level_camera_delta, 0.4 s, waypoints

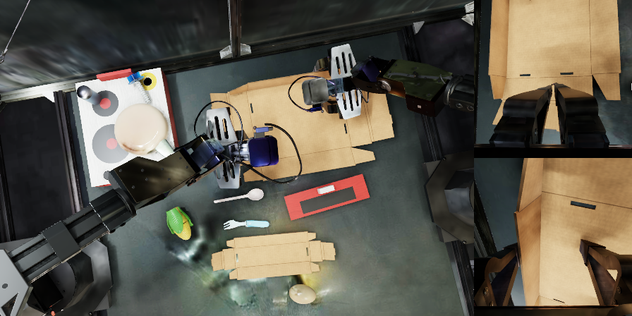R 198 743 226, -33 92 20, 24 28 -93, 63. L 19 668 87, 46 83 30, 16 26 -95, 0. Camera 767, 0 100 7, 100 0 0

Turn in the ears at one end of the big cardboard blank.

R517522490496499492501 L490514552498500502500
